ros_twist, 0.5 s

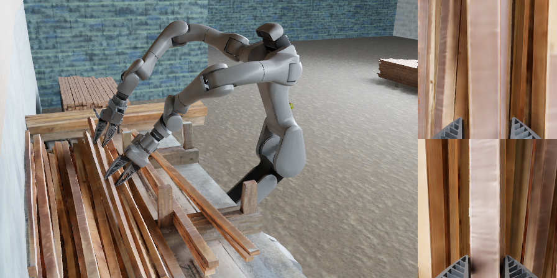R 531 -347 182, 47 -8 -88, 88 1 47, 32. L 535 13 152, 74 -6 -67, -68 -3 -74, 45. Base. Camera 757 1646 908, -34 -88 -34, -93 36 0

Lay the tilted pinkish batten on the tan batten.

right_twist: {linear: {x: 0.000, y: -0.001, z: 0.000}, angular: {x: 0.00, y: 0.00, z: 0.00}}
right_gripper: {position: 0.022}
left_twist: {linear: {x: 0.012, y: -0.003, z: -0.005}, angular: {x: -0.01, y: -0.02, z: 0.00}}
left_gripper: {position: 0.000}
cmd_vel: {linear: {x: 0.000, y: 0.000}, angular: {z: 0.000}}
